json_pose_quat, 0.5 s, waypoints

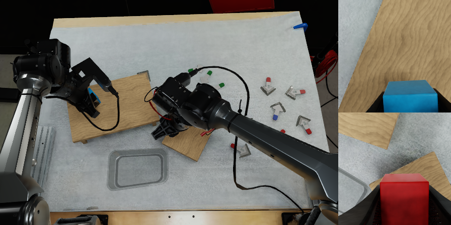R 262 45 128, 21 17 -96, 57 -82 -2, 37. L 330 275 134, 17 -20 -97, -75 -66 0, 37. Camera 18 48 837, 36 2 -93, -1 -100 -2
{"right": {"position": [0.262, 0.045, 0.128], "rotation": [0.052, -0.946, -0.294, -0.124], "gripper": 0.037}, "left": {"position": [0.330, 0.275, 0.134], "rotation": [0.054, 0.902, -0.410, 0.120], "gripper": 0.037}}

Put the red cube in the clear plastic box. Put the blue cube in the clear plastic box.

{"right": {"position": [0.207, 0.088, 0.138], "rotation": [0.032, -0.973, -0.188, -0.128], "gripper": 0.000}, "left": {"position": [0.328, 0.274, 0.147], "rotation": [0.055, 0.902, -0.411, 0.122], "gripper": 0.000}}
